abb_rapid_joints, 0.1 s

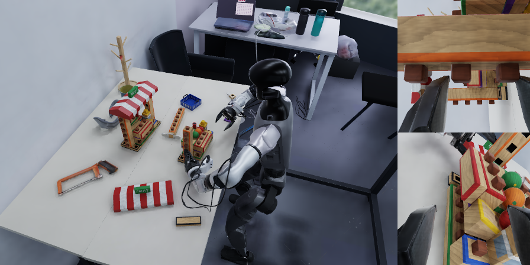R joints -23 -74 50 -7 18 -46 15, 209 -67 104, 27 95 -18, 82 -13 56, 49. L joints -58 74 -95 14 25 -19 58, 309 138 80, 66 -75 0, 0 1 -100, 45. Camera 13 864 972, 23 -68 -70, -95 -31 0
T_ROB_R: MoveAbsJ [-23.1,-73.9,50.4,-7.1,18.1,-45.9,15.0], vmax, fine, tool0;
T_ROB_R: g_MoveTo 49.4;
T_ROB_L: MoveAbsJ [-58.1,74.2,-95.2,13.7,25.1,-19.4,57.6], vmax, fine, tool0;
T_ROB_L: g_MoveTo 45.3;

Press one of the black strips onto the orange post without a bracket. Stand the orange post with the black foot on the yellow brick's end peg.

T_ROB_L: MoveAbsJ [-58.2,73.9,-95.2,13.8,25.2,-19.8,57.5], vmax, fine, tool0;
T_ROB_L: g_MoveTo 32.7;
